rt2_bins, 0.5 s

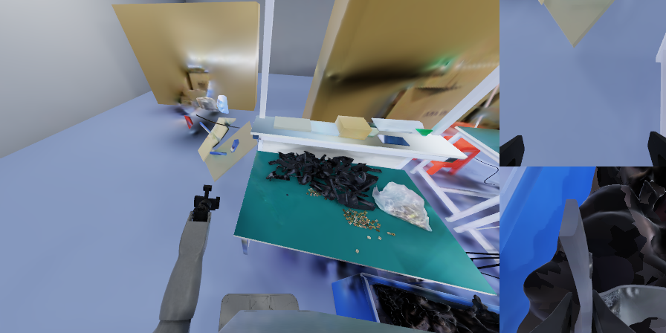R -113 -656 -195, 59 17 -79, 17 -98 -8, 13. L 595 305 83, 78 11 -62, 1 -99 -17, 89. Base. Camera 157 60 817, 69 0 -72, 0 -100 0

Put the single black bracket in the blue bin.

0 128 128 119 129 127 131 232 128 128 128 128 128 128 3 128 128 128
